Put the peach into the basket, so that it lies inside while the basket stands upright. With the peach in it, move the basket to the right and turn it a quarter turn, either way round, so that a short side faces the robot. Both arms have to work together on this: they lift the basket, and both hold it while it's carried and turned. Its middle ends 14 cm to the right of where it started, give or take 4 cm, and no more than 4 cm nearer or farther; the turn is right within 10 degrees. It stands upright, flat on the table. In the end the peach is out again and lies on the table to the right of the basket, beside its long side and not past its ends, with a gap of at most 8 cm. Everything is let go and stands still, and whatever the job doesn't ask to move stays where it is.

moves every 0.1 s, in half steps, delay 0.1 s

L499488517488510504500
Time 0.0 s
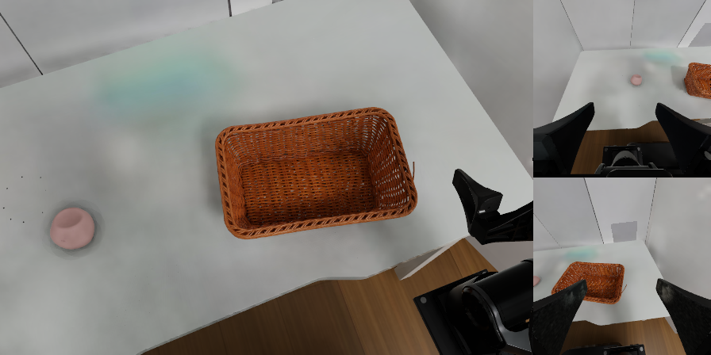C566 R565620307471545584595506529100 L421629246473561574594502533100

L497476533475520507500
L495470554468528510500
L494468567468532510500
L494474578469534511500
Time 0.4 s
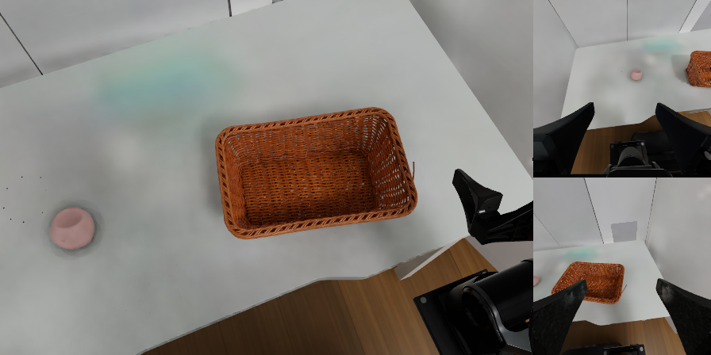C566 R565620307471545584595506529100 L420626251477571566597510524100

L493480584470536509500
L494490591471536507500
L495498595472538505500
L497500568483526504500
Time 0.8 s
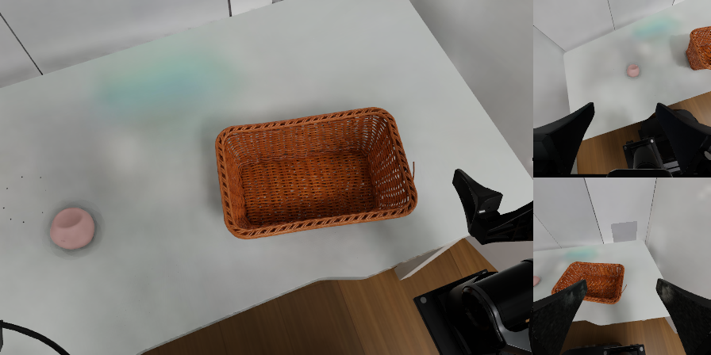C566 R565620307471545584595506529100 L419624263484582555598518502100

L498508566486526503500
L498516573482526501500
L497516568485524500500
L498524571485526500500
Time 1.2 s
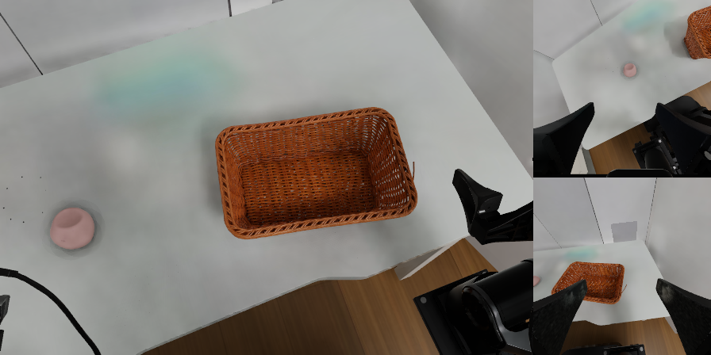C566 R565620307471545584595506529100 L417626273490588546597519485100

L500532574485526500500
L499532569485524500500
L501540570485526500500
L503550571483528499500
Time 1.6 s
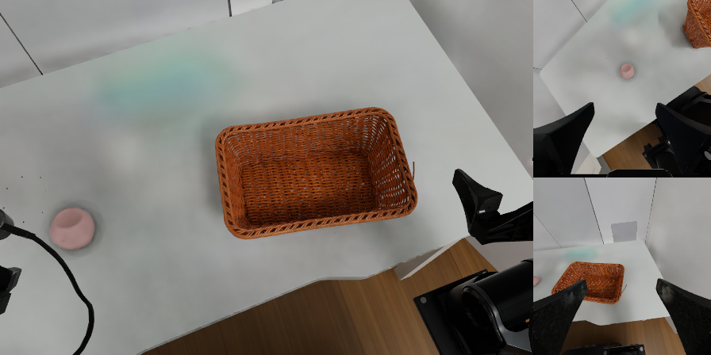C566 R565620307471545584595506529100 L416632283495593536594517470100

L504550567485528500500
L505556565487528499500
L504562562487528499500
L507566561487528499500
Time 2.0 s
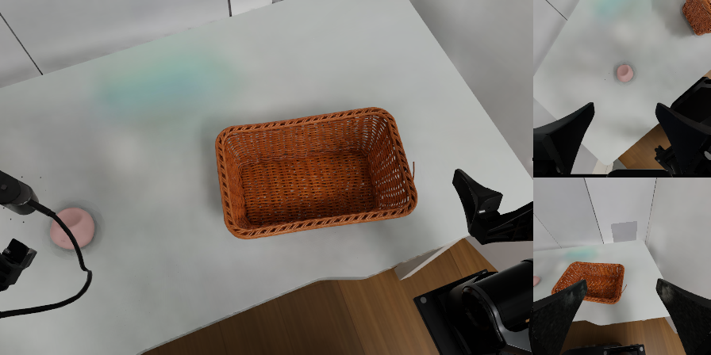C566 R565620307471545584595506529100 L416641292500596527588513454100

L508572558488528497500
L510576554488528497500
L510574548488528497500
L509554536493520497500
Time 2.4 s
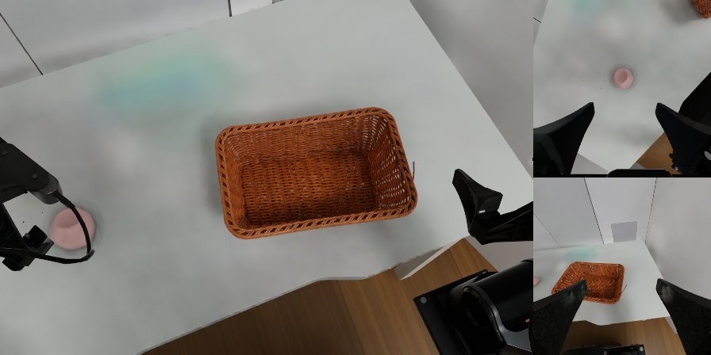C566 R565620307471545584595506529100 L417653300504598518580508440100

L510546528494518498500
L510542524494516498500
L510542522495514496500
L509538519497512497500
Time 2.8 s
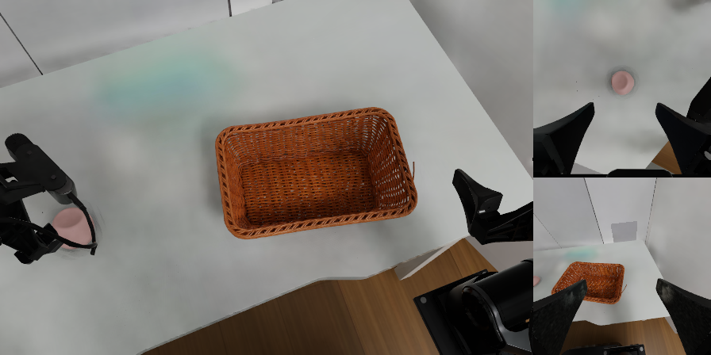C566 R565620307471545584595506529100 L417661303506599512573504432100

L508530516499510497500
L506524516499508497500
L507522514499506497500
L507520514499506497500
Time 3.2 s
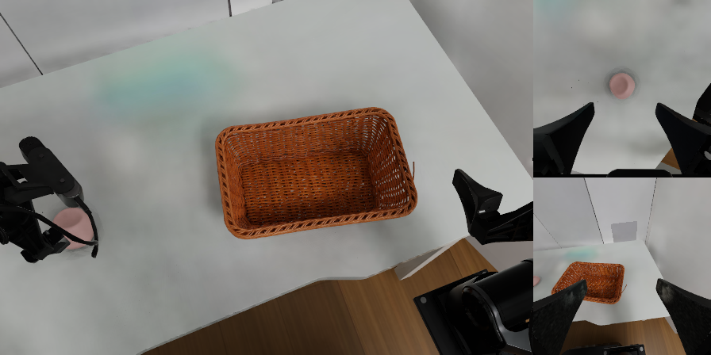C566 R565620307471545584595506529100 L417666305507599510569502428100

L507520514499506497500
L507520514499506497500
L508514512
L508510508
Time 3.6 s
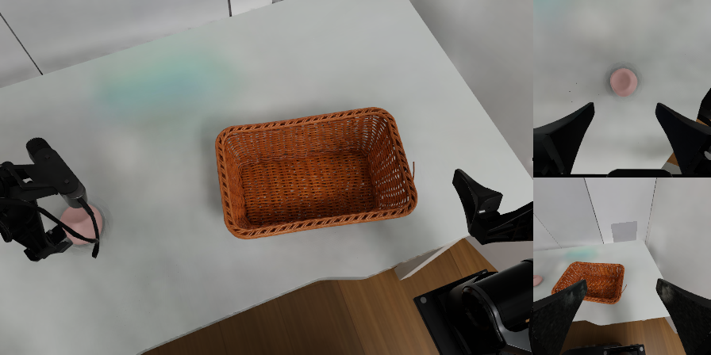C566 R565620307471545584595506529100 L418669306508599508567501426100

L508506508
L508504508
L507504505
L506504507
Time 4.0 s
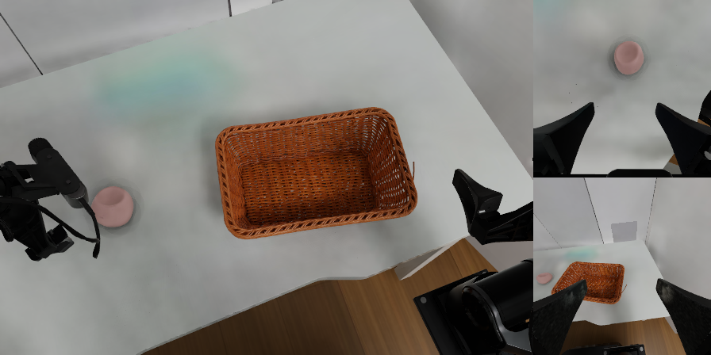C566 R565620307471545584595506529100 L418669306508599508567501425100

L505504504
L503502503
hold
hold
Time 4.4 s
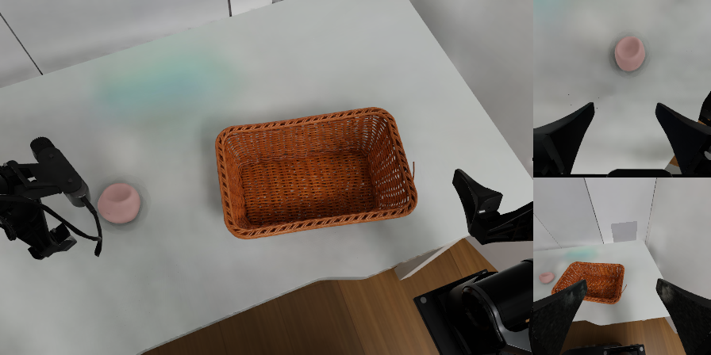C566 R565620307471545584595506529100 L418670307509599509567501425100

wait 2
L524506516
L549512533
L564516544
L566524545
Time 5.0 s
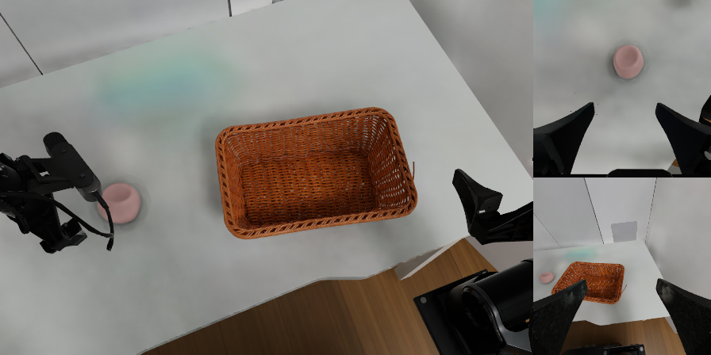C566 R565620307471545584595506529100 L423671310509599509566500425100

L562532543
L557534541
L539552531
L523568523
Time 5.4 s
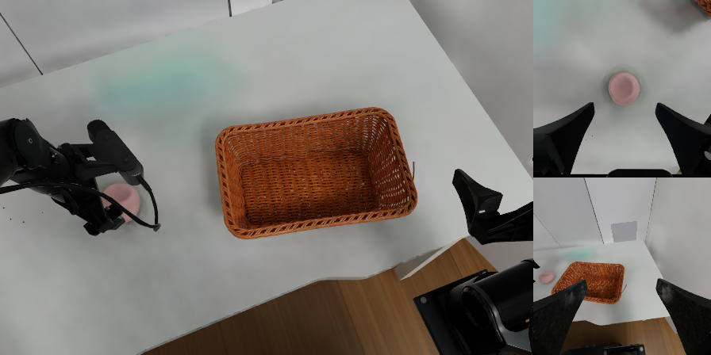C566 R565620307471545584595506529100 L435676317510599508566500425100

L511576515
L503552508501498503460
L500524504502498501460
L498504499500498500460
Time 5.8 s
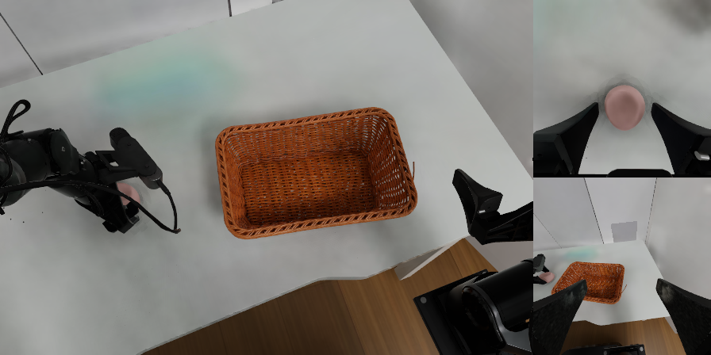C566 R565620307471545584595506529100 L437687320509599509566501425076

L497502497500500500460
L498502495498500499460
L498502495498500499460
L498502495498498499460
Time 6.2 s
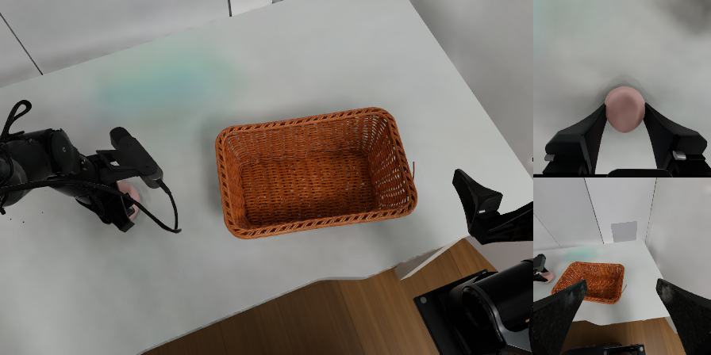C566 R565620307471545584595506529100 L437687320509599509566501425055

L502454494
L507408494
L529372497
L548354505
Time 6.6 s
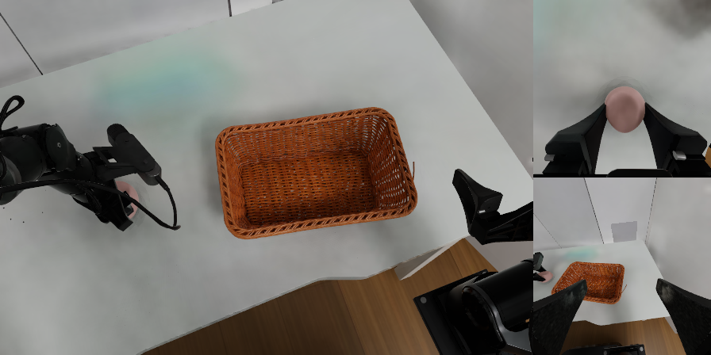C566 R565620307471545584595506529100 L438681319510599508567499426055

L573364507
L587376504
L560418501
L527452498
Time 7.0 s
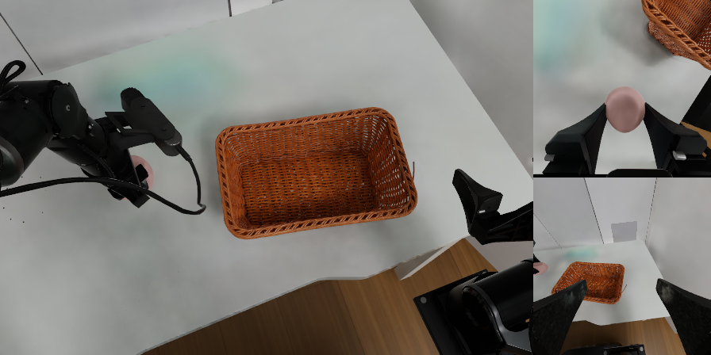C566 R565620307471545584595506529100 L450661321510599508566499425055

L503478499
L490484502
L492484503
L494484504
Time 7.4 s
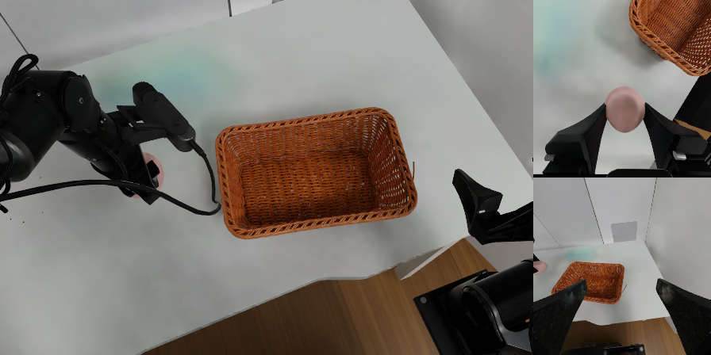C566 R565620307471545584595506529100 L453659321510599507566499425055

L494486504
L497488503
L497494501
hold
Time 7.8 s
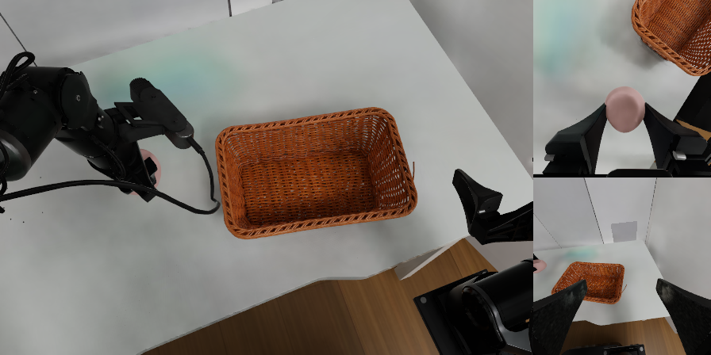C566 R565620307471545584595506529100 L453657321509599509566501425055

hold
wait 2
R497498503497498497500 L530498502500502500490
R494496504495496491500 L559496503499502497490
R492496508494494489500 L584494507499504497490
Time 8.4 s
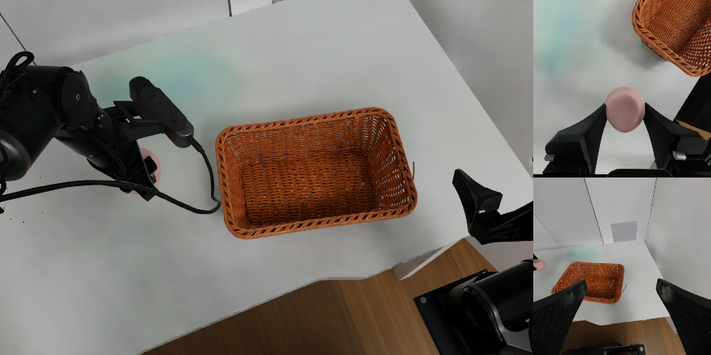C566 R564621307471546584595506529100 L454656322509599509567501425055

R493494506496494490500 L572500504
R493494506495494491500 L571506502
R492492508494494489500 L575508501496504498490
R491492507492494488500 L587506504
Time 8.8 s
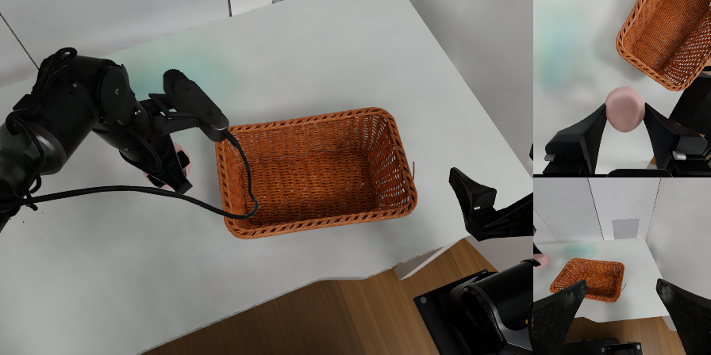C566 R564620308472549582595502532100 L465654323510599510565501424055

R493492506494494489500 L571506502
R493494506493494491494 L571506502496504498490
R492494508493494491494 L575506501
R492494510492492488500 L587504504496504498490
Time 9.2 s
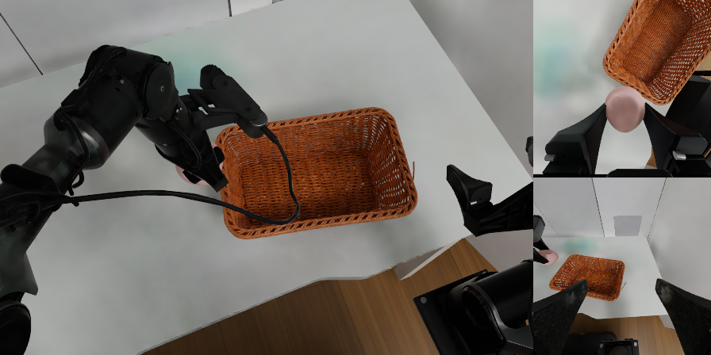C566 R562620309472554579594499534096 L477653324511599509564500423055

R492494508496494490500 L570508499
R492494510496494490500 L570508499497504497490
R490494509494492489500 L575510501
R488494512492492488500 L589510505498504495490
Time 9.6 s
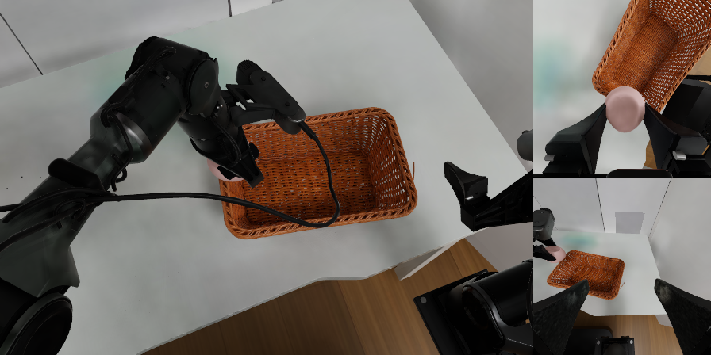C566 R561619310472558577593495538094 L488652325513599509563499422055

R492494510495494491500 L572510500
R492496510493494491500 L568526498
R492494510493492491500 L572540498497502497490
R490494513491492490500 L582550500497504497490
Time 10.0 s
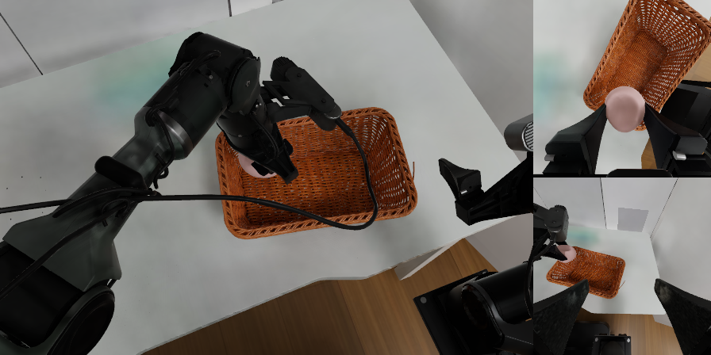C566 R560619311472561574591492541094 L500653326515598510562498422055

R494496510495494491500 L564542497
R494496510495494491494 L546556498496504498490
R493496512494492489494 L534572497494504500490
R490496513491492490500 L532584501494504500490
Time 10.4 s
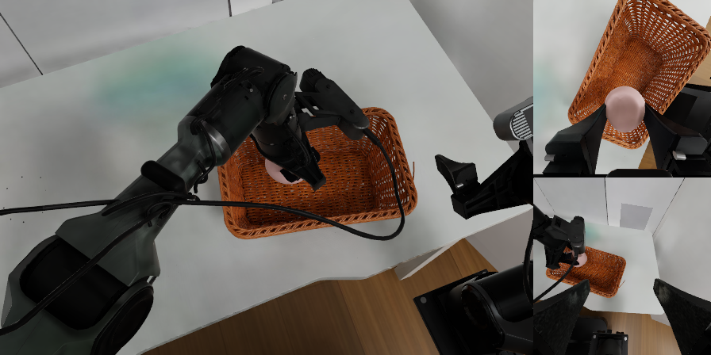C566 R559619313472565571589489545091 L508659326515598508560498420055

R493496512495492491500 L532572501494504498490
R492498510494494493500 L527562498497504497490
R492498508496494494500 L522552499
R494496508496494494500 L520550500
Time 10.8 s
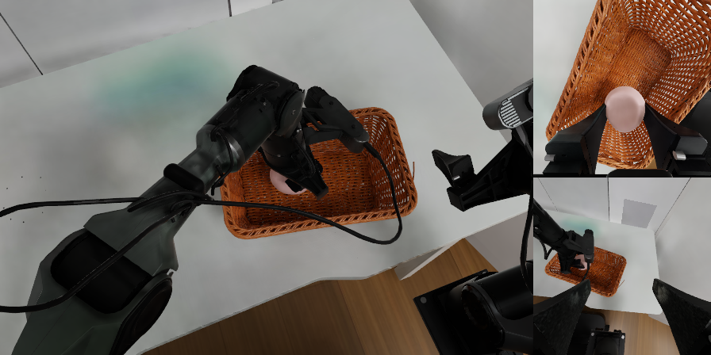C566 R558619314473568568587488548089 L510670327514599506560496420055

R494496508496494494500 L515552495
R495496507496496494500 L512550492
R496498505498496495500 L512544492
R496498505497496497500 L512540492
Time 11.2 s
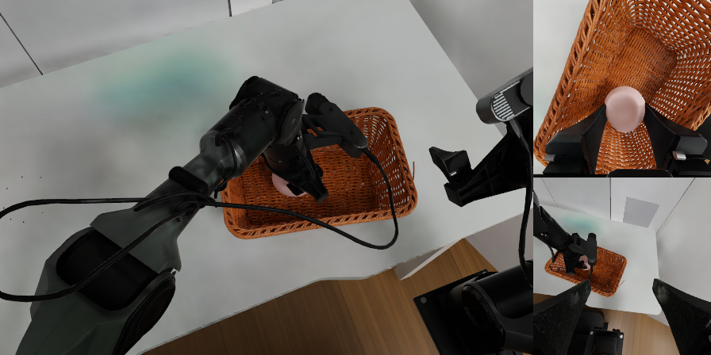C566 R557618315472570566586487550089 L511675327515599507560496420055

R498498506 L512538492
R500498506497498497500 L510538491
R500498506 L510538491
R498496506 L510532491
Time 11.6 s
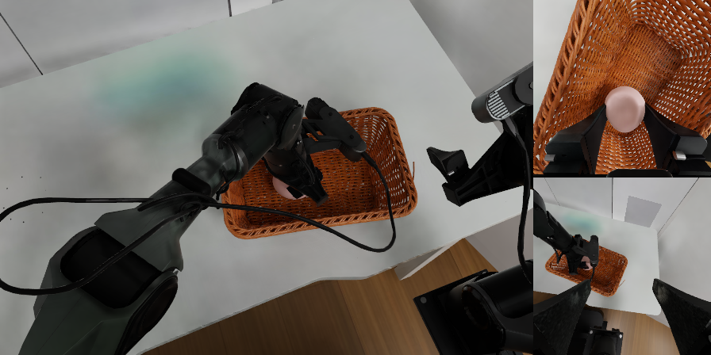C566 R556619316472571565585486551089 L511678327515599507560496420055

R498496504 L510526491496502498531
R499496502 L510522491496502498531
R499496502 L510520491496502498525
L510518491496502498506
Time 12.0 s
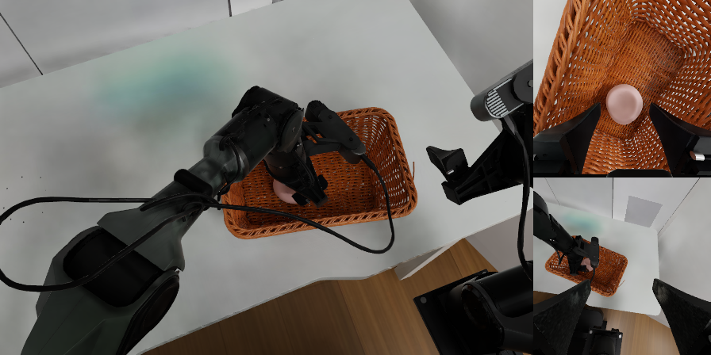C566 R556618316472571565584486552089 L511679327515599507560496420082

L510516491
L509512493
L508508497
L505504498
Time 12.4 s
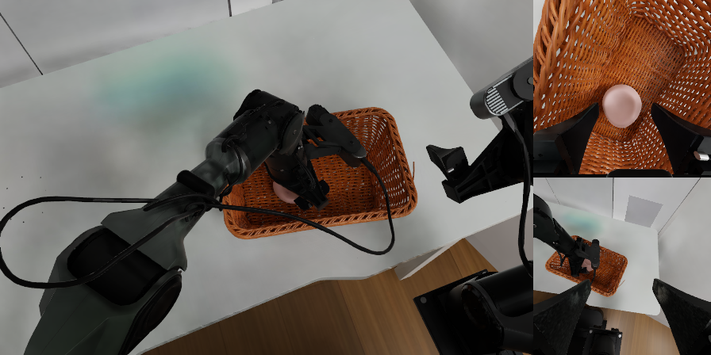C566 R556618316472571564584486552089 L512681326515599505560495420085

hold
hold
hold
hold
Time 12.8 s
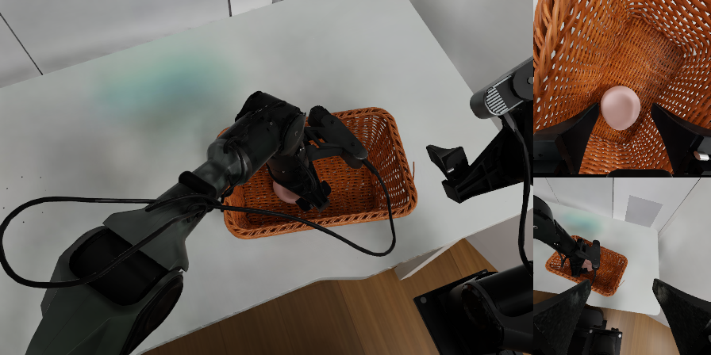C566 R556618316472571564584486552089 L512682326516599505559495420085

R493502512494492493494 L499470497
R484504524488484486494 L498440495
R478504532485480483500 L499414493
R470508540484474480495 L497404486507506509494
R467512547482468480495 L496408479515512521494
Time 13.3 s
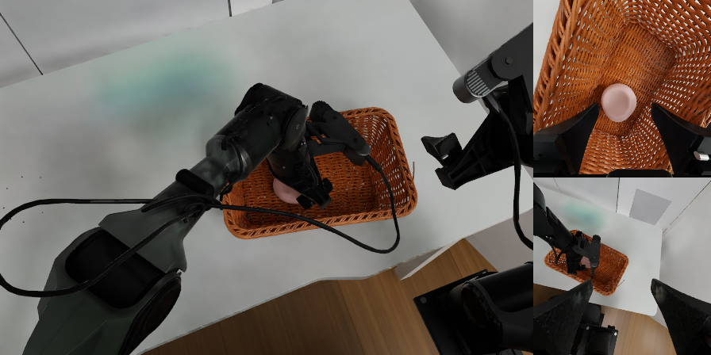C566 R554619320473577557579484559083 L513675325516599504558494419084

R463520552481462479493 L493426465520516530491
R460526555478460480495 L491438455524518536494
R461534557477460482493 L487452447524518536491
R461540557476460484495 L485462444523516538493
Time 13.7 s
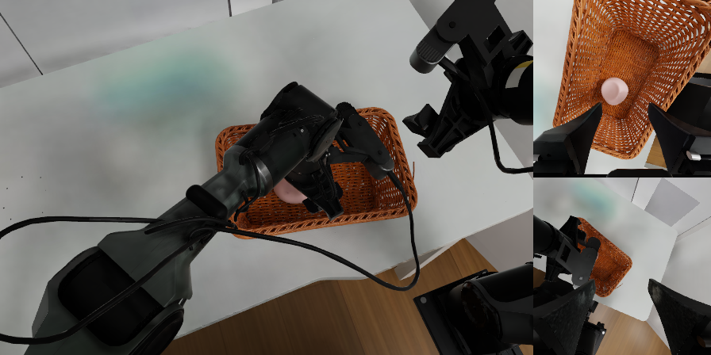C566 R548622329473587542563483576074 L514664319503599513549510414073

R462546555478458486494 L483472441525516539490
R462552554477458488500 L483478441525514539493
R475536533485472494500 L483482463519508527500
R476540531486472496495 L484484465520506526494
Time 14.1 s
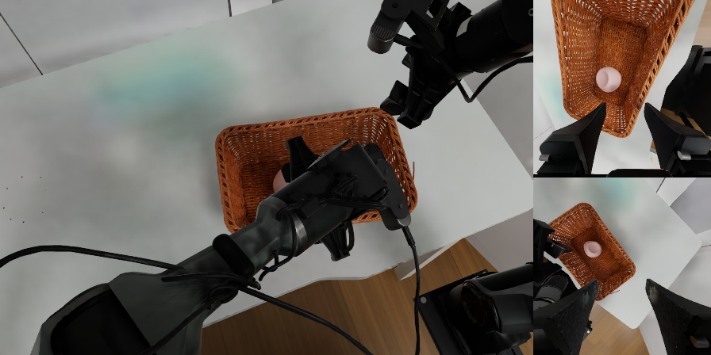C566 R542630339473594523544491589068 L514661309486596525535529411062

R475546533484468498495 L484484461523508527494
R478538527486472498500 L481486473521504522500
R477546525485470500495 L489486465526506522494
R474554526485466500495 L488486460527508522494
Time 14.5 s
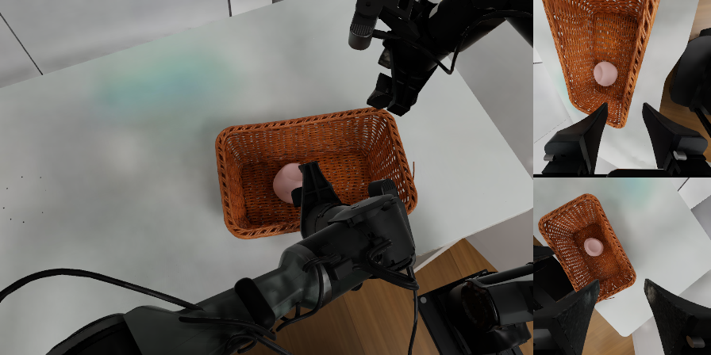C566 R538637345472595510529498596063 L514661302477591536526541412055

R479544519487472501500 L488484471525506517500
R480548518488472504494 L490484487518502510500
R481546514490474504494 L490484502511498505500
R479546513490474504500 L489484511508496501500
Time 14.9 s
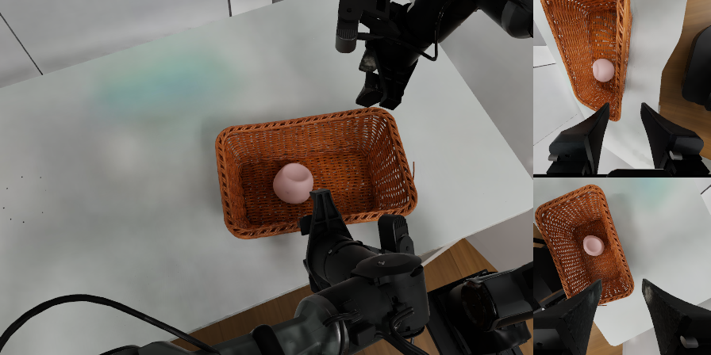C566 R535646350470595499514505599055 L514661296472585545517551416051

R484532506492482503500 L486484512506496500500
R488524504494484504495 L486484512506496502500
R488522502496484505495 L490488509
R489522500494484504500 L491492505
